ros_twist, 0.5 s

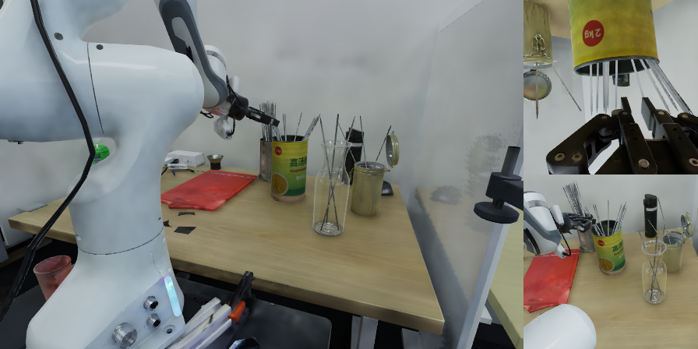R 625 50 271, 71 -59 -38, 66 75 8, 20. Camera -218 -335 386, 85 43 -31, 45 -89 0

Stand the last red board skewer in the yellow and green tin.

twist: {linear: {x: 0.037, y: 0.104, z: -0.072}, angular: {x: 0.39, y: 0.22, z: -0.24}}
gripper: {position: 0.020}
